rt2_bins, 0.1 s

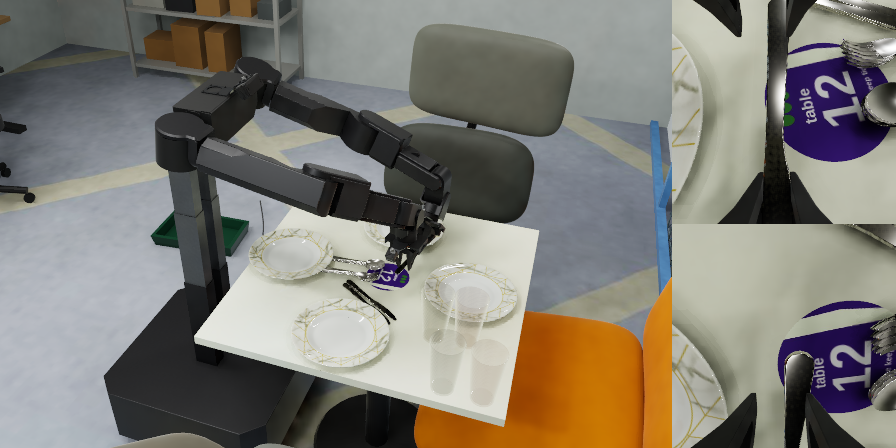R 547 -14 79, 1 -1 -100, -99 17 -1, 29. L 557 88 61, -12 -69 -71, -99 17 0, 14. Camera 880 -1459 1221, -29 77 -56, 94 35 0

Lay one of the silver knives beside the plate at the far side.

0 126 128 132 128 129 128 180 128 128 128 128 128 128 255
